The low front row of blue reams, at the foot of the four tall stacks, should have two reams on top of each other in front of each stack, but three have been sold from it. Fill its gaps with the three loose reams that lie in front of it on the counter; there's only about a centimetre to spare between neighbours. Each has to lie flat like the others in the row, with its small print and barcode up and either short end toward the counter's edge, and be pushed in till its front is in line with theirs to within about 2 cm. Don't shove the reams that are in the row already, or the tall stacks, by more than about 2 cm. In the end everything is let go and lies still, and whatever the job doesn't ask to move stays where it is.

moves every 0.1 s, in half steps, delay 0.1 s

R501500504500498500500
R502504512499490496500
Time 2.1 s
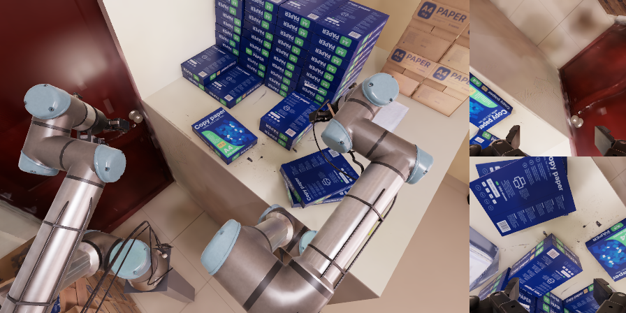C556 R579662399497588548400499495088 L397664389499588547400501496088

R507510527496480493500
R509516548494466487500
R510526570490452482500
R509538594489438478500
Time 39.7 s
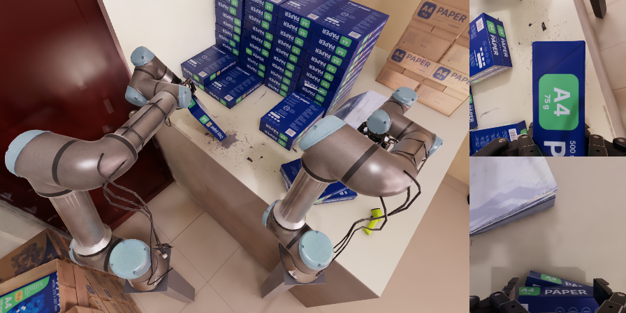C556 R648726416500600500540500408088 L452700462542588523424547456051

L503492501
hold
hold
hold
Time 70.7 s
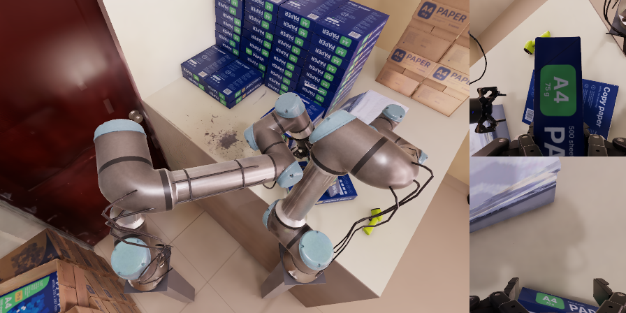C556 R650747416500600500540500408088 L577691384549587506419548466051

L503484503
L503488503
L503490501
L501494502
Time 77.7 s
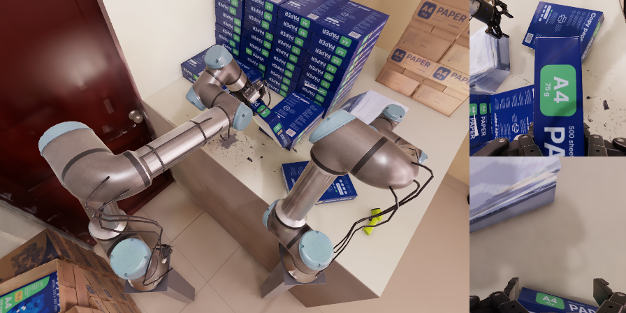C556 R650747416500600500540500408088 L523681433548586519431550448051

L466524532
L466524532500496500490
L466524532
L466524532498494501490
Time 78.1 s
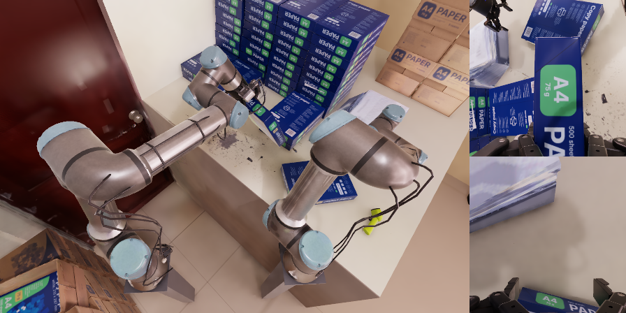C556 R650747416500600500540500408088 L520682437548586520432550447051

L466524532
L468524531
L468524531500496500490
L468526531500496500490
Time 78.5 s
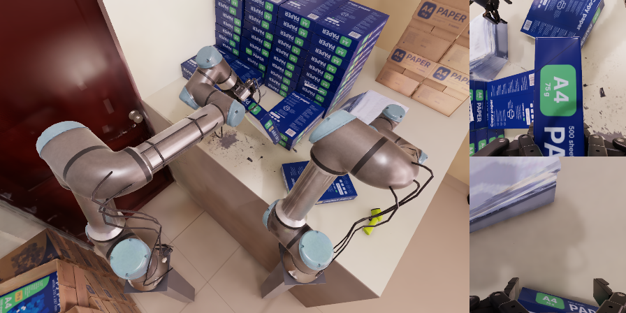C556 R650747416500600500540500408088 L515685441547586521433550445051

L466526532
L466526532500494500490
L466524532
L466524532
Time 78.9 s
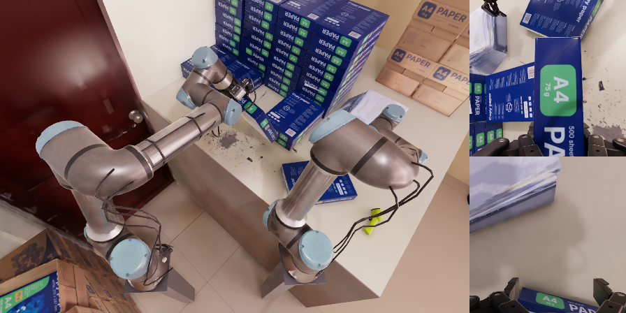C556 R650747416500600500540500408088 L511687445547586522434550444051

L468524531498496501490
L468524531498496501490
L468524531
L469524533499494498490
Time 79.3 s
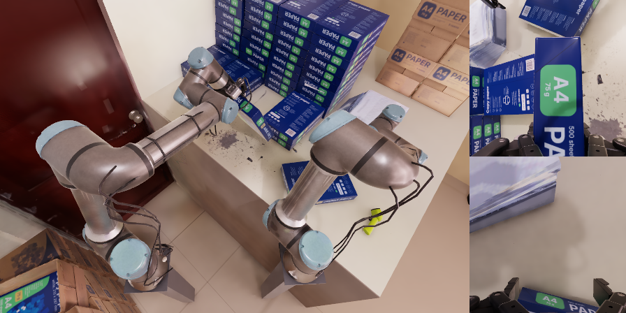C556 R650747416500600500540500408088 L507690448546586522435550443051

L467522534
L467520534
L466524532500496500490
L466526532498496501490
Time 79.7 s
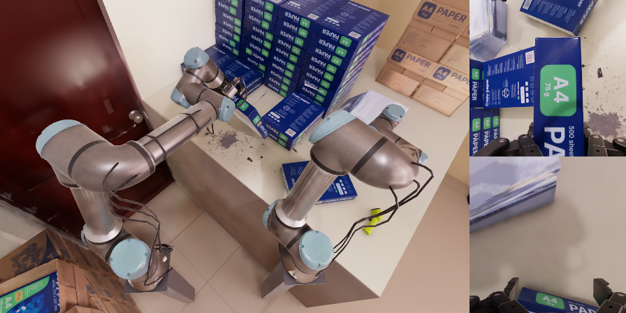C556 R650747416500600500540500408088 L503692452546585524436551442051

L466524532
L466524532498496501490
L469522533500494500490
L469520533
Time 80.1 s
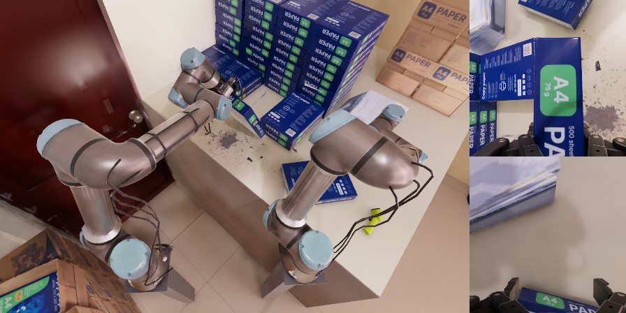C556 R650747416500600500540500408088 L499694455546586524437550441051

L470520531
L474516525
L476516524499496498490
L480514521
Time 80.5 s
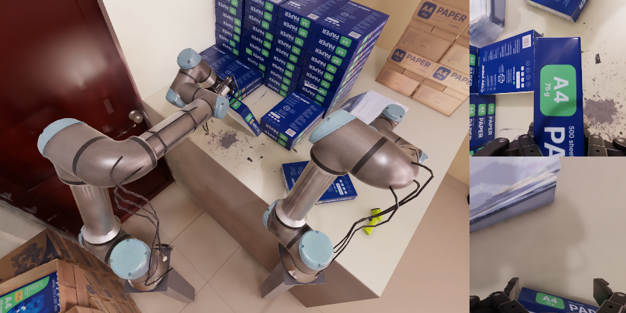C556 R650747416500600500540500408088 L495697459545586525438550440051

L480514523
L480514521
L483512520500498500490
L485512518
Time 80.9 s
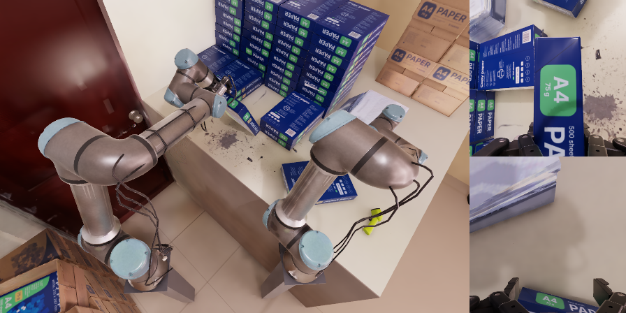C556 R650747416500600500540500408088 L492698461545586525439550439051

L487510517
L486510515500498500490
L486510515
L488508514
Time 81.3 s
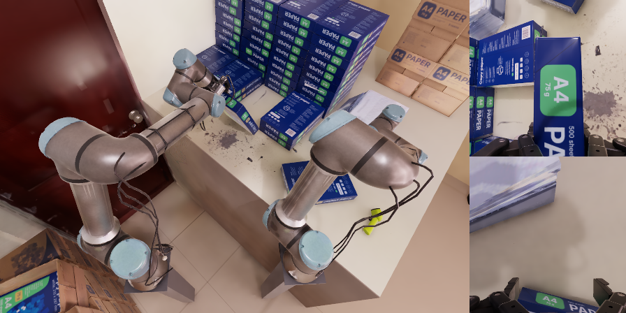C556 R650747416500600500540500408088 L491699463545586526439550438051

L490508514
L491508511498498501490
L493506511
L492506509
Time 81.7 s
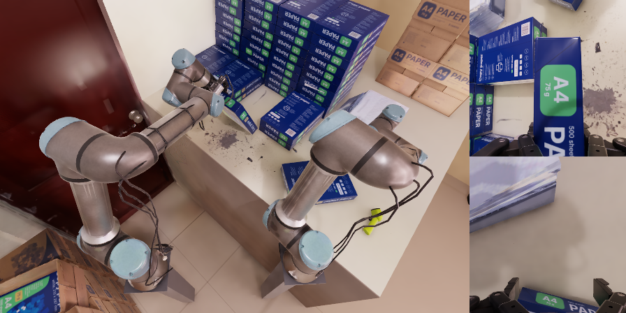C556 R650747416500600500540500408088 L489700464544586526440550438051

L494508508
L494508508
L494508508
L494506506
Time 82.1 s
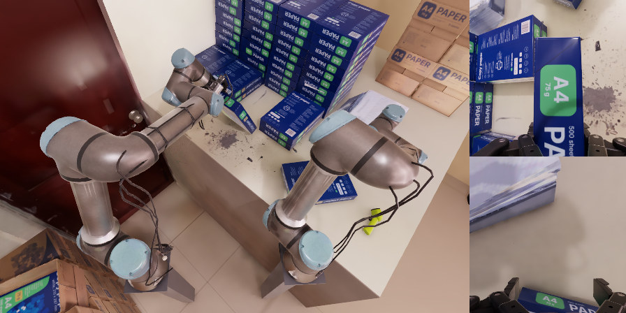C556 R650747416500600500540500408088 L488700465544586526440550438051

L494506506
L496506506499498498490
L496506506
L496506506
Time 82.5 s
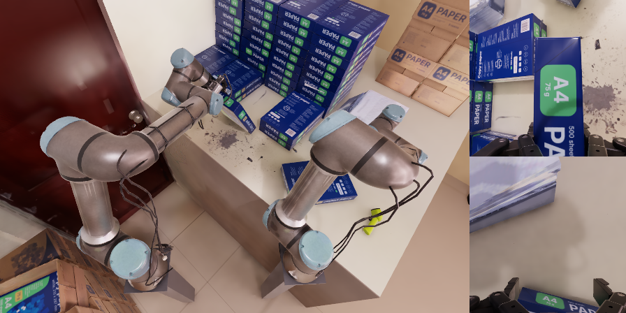C556 R650747416500600500540500408088 L488701466544586526440550437051

L496506506
L496510506
L496510506
L496508506
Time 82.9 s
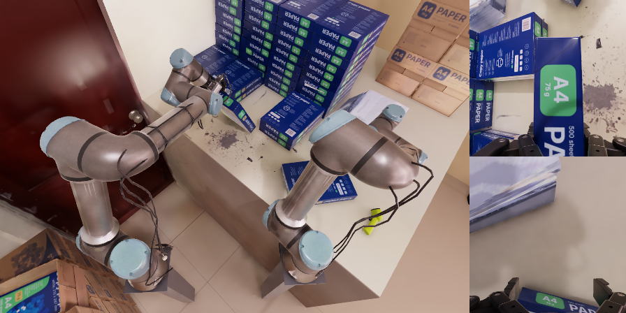C556 R650747416500600500540500408088 L487701467544586527441550437051

L497508503
L499506503
L501504502
hold
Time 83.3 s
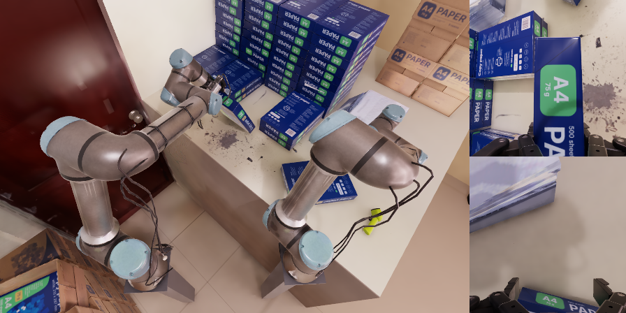C556 R650747416500600500540500408088 L487701467544586527441550437051

hold
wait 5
R499508492498504501500 L507500508
R498514482498508501500 L516500516501498502490
R498522473498512501500 L524502524
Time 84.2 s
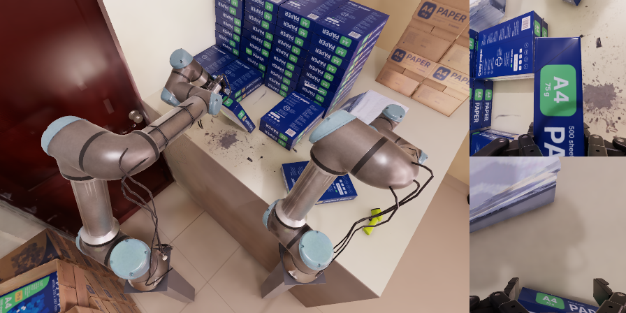C556 R650747416500600500540500408088 L487702467545586526441550437051

R497526465500516500500 L531502530
R497528463500518500500 L533504531503498501490
R498528461500518500500 L534504533
R498530461500518500500 L534504533
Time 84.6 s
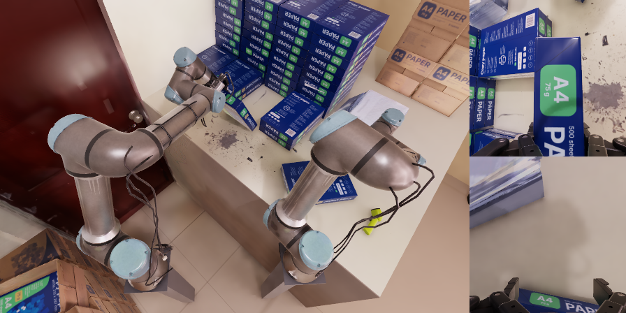C556 R650750412499600500533500406088 L490702471544586527441550437051

R497530459500518500500 L534504535
R497530459500518500500 L536504535
R497526463500516500500 L536504535501500497490
R497522470500514500500 L536504535
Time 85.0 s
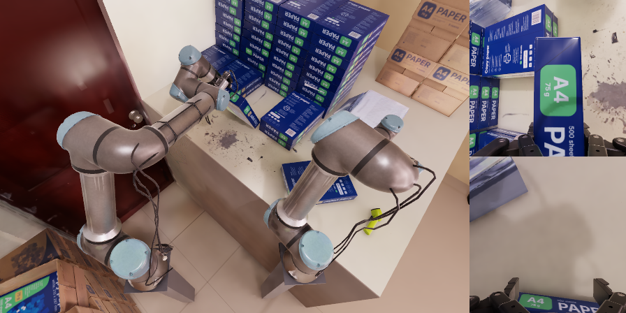C556 R649753407499600500527500404088 L494702475544585528441551437051

R498520473500512500500 L536504535
R497518478500510500500 L536504535
R498516480500510500500 L536504535
R498516480500510500500 L536504535
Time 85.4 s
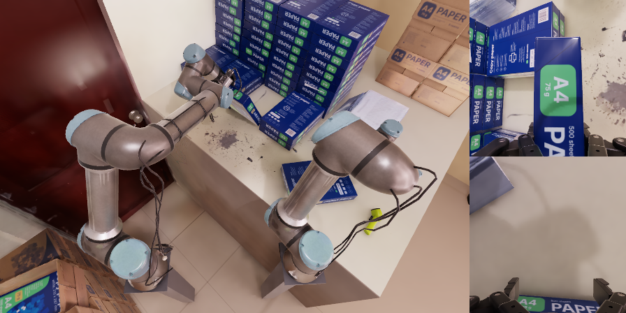C556 R649756404499600500522500402088 L498702480545585529442552437051

R495520478500510500500 L536504535
R493526477499510498500 L536504535
R490532476499510498500 L536504533502500499490
R485536480500508500500 L534504533
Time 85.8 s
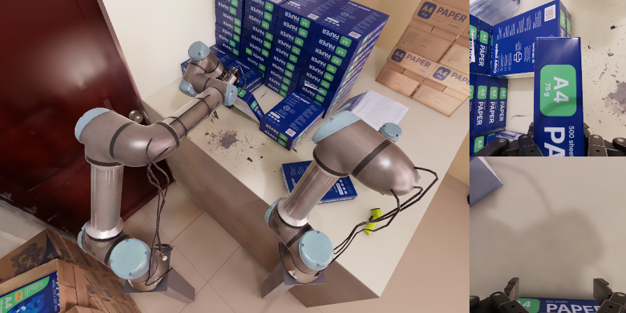C556 R648758402499600500518500402088 L502703484545585529442552437051

R482540483500506500500 L534504533
R479542486 L534504535
R477542488 L534504535
R476540491 L536506535
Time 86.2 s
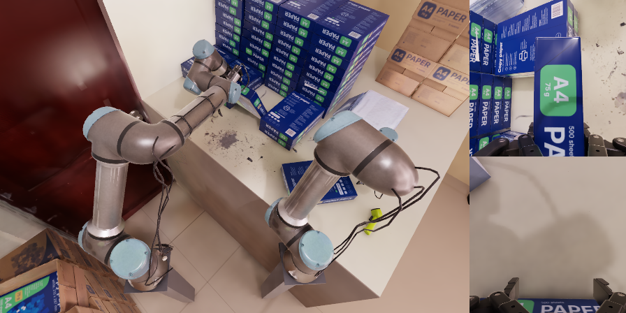C556 R646763399500600500515500401088 L507703489546584529442553438051

R475540493 L536504535502500499490
R473530496 L536504535
R472520497 L536504535
R470512497 L534504533
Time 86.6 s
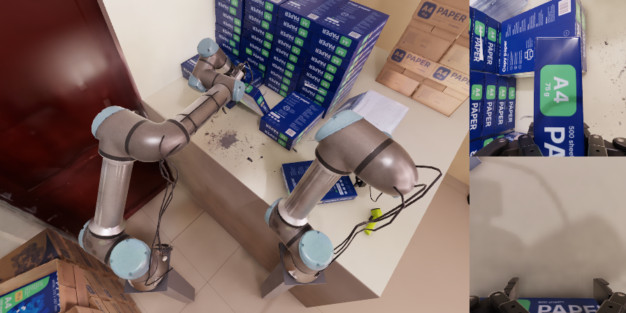C556 R643767399500600500515500401088 L511703493546584530442554438051

R470504497 L534504533
R468500500500498500500 L534504533499500498490
R470498503 L536504535
R466498505500494500500 L536504535
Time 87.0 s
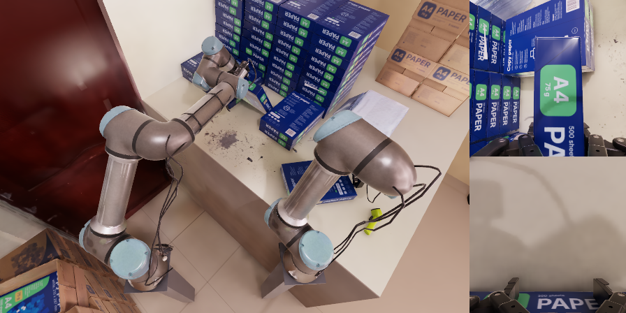C556 R640768398500600500515500401088 L515704498546583530443554439051

R466498505500492500500 L536506535501500497490
R466498505500492500500 L536506533
R464498505500490500500 L536510533503500497490
R464498505500490500500 L535514531
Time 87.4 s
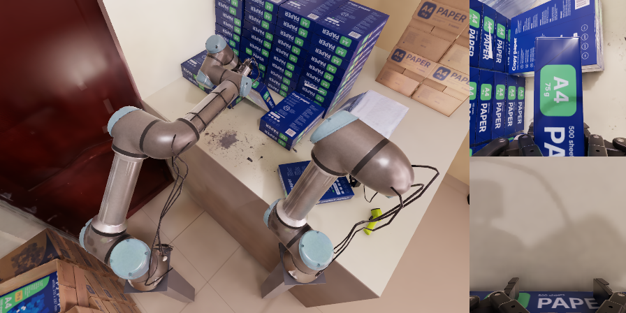C556 R637767399500600500518500402088 L518704501547583531443555439051

R466498507500490500500 L533514529505500496490
R466498507501492502500 L519518515506500494490
R466498505501492502500 L504522501508500493490
R466498505501492502500 L494524487510500491490
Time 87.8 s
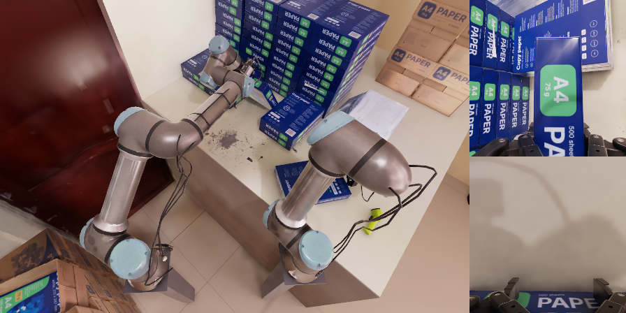C556 R633767400500600500522500402088 L522706505549581533444558440051

R466498505501490502500 L482528476510500491490
R466498505500490500500 L477518474512500490490
R465498503498490501500 L472516471512500490490
R465498503498490501500 L471518469512500490490
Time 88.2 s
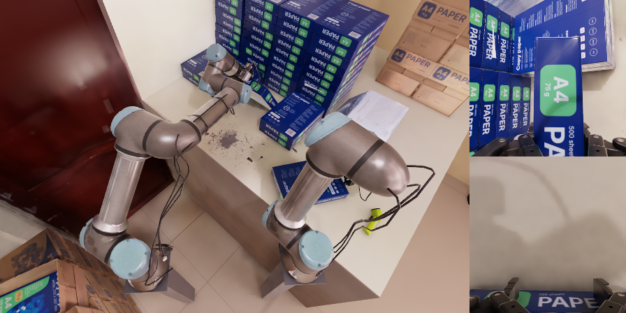C556 R630767401500600500525500403088 L521710503551578535446561442051

R465498503498492501500 L471520469512500490490
R465498503500492500500 L471518469512500490490
R465498501501492502500 L471520469512500490490
R465498501501492502500 L471522467511500488490
